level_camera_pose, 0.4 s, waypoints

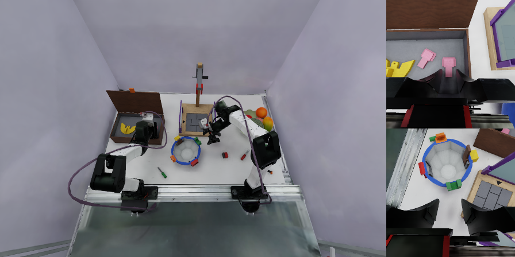R 91 830 414, -71 66 -26, -34 0 94, 65. L -246 895 502, 6 51 86, 100 0 -6, 41. Camera 973, 1 87 50, 100 -2 0
R523708353429566474466500594065 L438724375506551586600500494041

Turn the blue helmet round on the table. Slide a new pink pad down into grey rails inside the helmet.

R523710355429557459450499586065 L438724375506551586600500494042
